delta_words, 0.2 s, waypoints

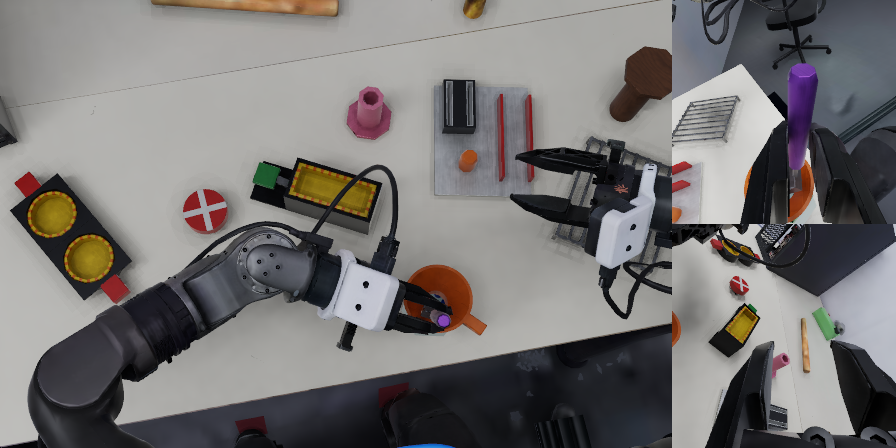R 173 734 248, -93 24 27, 2 -72 70, 33. L 94 795 132, 92 32 -24, -32 22 -92, 13. Camera 958, 0 96 27, 100 0 0

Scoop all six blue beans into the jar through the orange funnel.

R left 5 up 1 away 1 tipnear 3 cw 1 open 1 L left 3 up 15 away 2 tipaway 3 close 13
